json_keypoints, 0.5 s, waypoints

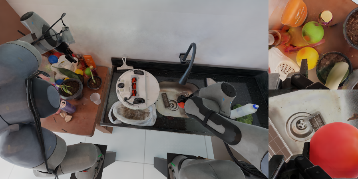R 379 -279 166, 16 18 -97, 16 97 20, 68. L 606 502 257, 15 -16 -98, -82 -57 -3, 87. Camera 66 18 949, 44 5 -90, 10 -99 0
{"right": {"points": [360.7, -300.4, 282.5, 372.1, -321.9, 157.0, 386.7, -236.6, 174.8]}, "left": {"points": [588.4, 521.8, 374.4, 562.0, 471.6, 255.8, 650.0, 533.2, 258.8]}}

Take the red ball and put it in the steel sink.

{"right": {"points": [416.9, -313.5, 125.3, 429.2, -350.0, 5.6, 441.2, -276.0, 7.8]}, "left": {"points": [616.6, 540.1, 272.6, 592.5, 492.3, 152.4, 681.6, 552.9, 158.9]}}
